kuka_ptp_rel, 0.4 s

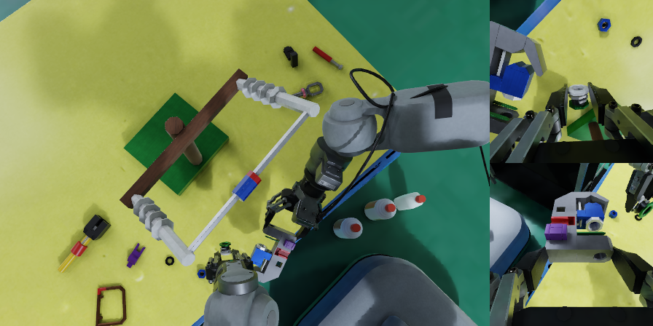R joints 13 49 -67 88 34 3 -54, 413 32 124, -19 68 -71, 89 43 18, 74. L joints -44 -46 96 -112 54 -40 38, 461 150 127, 28 -9 -96, 57 82 9, 25. Camera 463 91 957, 14 -13 -98, -67 -74 0

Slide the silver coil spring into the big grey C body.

R: GRIP(32.3)
L: PTP_REL {A1 -4.86, A2 -4.47, A3 4.44, A4 -0.50, A5 14.39, A6 -2.40, A7 -13.89}
L: GRIP(0.0)
